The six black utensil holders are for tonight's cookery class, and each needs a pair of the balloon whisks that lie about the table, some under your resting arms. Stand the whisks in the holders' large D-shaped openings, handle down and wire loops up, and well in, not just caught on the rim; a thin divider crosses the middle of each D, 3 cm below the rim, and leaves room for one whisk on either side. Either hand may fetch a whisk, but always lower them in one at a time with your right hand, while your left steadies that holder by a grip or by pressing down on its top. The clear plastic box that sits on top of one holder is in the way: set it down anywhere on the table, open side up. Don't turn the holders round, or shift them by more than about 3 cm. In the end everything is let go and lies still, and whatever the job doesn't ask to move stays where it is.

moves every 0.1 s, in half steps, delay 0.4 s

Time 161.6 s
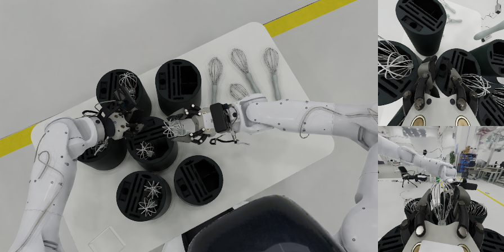C578 R487703292407467482482499598050e616693289 L469748310572561533554481418021e419688213

R480480491493502519490 L499506497
R487490494496500509490 L499506497
R495496497 L499506497
L499506497
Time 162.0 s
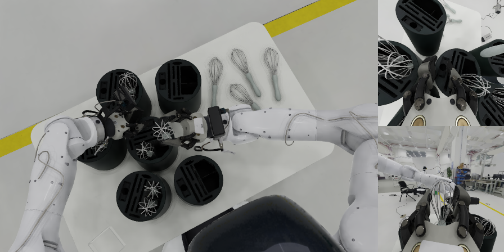C578 R482696289415449487484502599050e609700289 L469748310572561533554481418021e419688213

L499506497
L499506497
L499506497
L499506497
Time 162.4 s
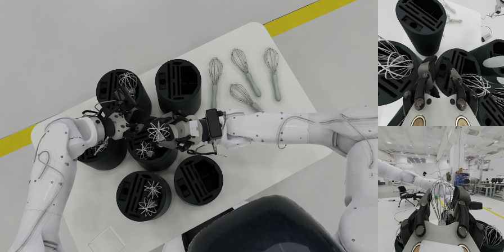C578 R481695289417446489484503599050e605703288 L469748310572561533554481418021e419688213

L499506497
R498516499501500503490 L499506497
R496532498 L499506497
R495552497 L499506497
R495562497 L499506497
R495572497 L499506497
R495576496 L499506497
R495566496 L499506497
R493556497502502486490 L499506497
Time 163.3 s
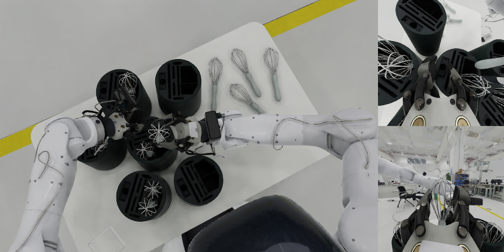C578 R481703289418444488484502599050e602706287 L469748310572561533554481418021e419688213

R493550497505502474490 L499506497
R498544499505500469490 L499506497
R499542502506500468490 L499506497
R499544502506500468490e529486500 L499506497
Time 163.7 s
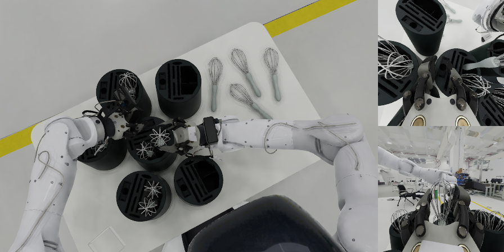C578 R479717288415448488485502599050e600709285 L469748310572561533554481418021e419688213

R501548503506500468490e527488499 L499506497
R501550503505502469490 L499506497
R501548503505500469490 L499506497
R502530501505500480490 L499506497
